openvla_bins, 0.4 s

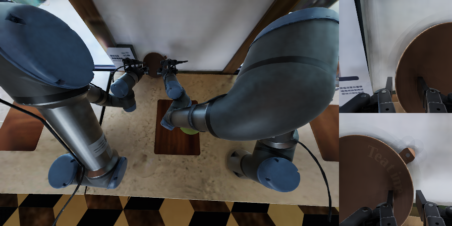R -27 -312 680, -16 -69 70, 99 -12 11, 32. L -175 -316 680, 20 -68 70, 98 14 -15, 35. Camera 645, -1 -28 -96

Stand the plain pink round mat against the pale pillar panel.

129 134 123 128 128 128 93 128 134 122 128 128 128 102
